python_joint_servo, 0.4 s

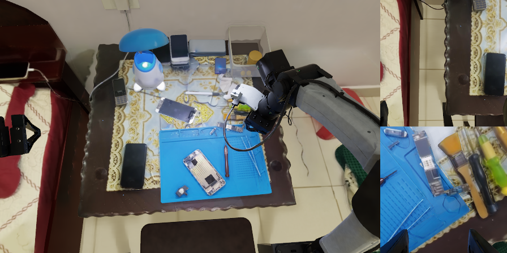R joints 15 107 85 -59 -7 -39, 367 -190 92, 12 16 -98, 82 -58 0, 51. L joints 13 77 97 -84 7 11, 275 353 297, 45 -2 -89, 1 -100 3, 98. Camera 74 15 731, 41 -3 -91, -6 -100 0
right.servo_j([0.260, 1.873, 1.485, -1.025, -0.127, -0.686])
right.gripper.move(0.051)
left.servo_j([0.235, 1.352, 1.698, -1.465, 0.125, 0.186])
left.gripper.move(0.098)

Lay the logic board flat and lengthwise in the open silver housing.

right.servo_j([0.314, 2.041, 1.555, -0.961, -0.164, -0.899])
right.gripper.move(0.033)
